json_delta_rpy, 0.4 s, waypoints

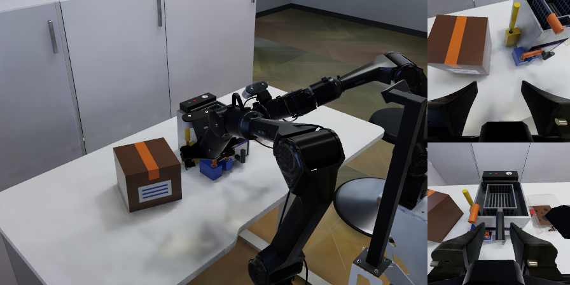R 382 -12 165, 82 1 -57, 0 -100 -2, 45. L 328 189 151, 55 -17 -82, -28 -96 0, 81. Camera -366 801 762, 63 -58 -52, -68 -73 0

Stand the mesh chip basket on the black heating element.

{"right": {"position": {"x": -40.9, "y": -4.8, "z": 45.2}, "rotation": {"roll": -0.8, "pitch": 0.4, "yaw": -0.9}}, "left": {"position": {"x": -0.9, "y": 0.2, "z": 0.3}, "rotation": {"roll": 0.1, "pitch": -0.1, "yaw": -0.1}, "grip": 0.82}}
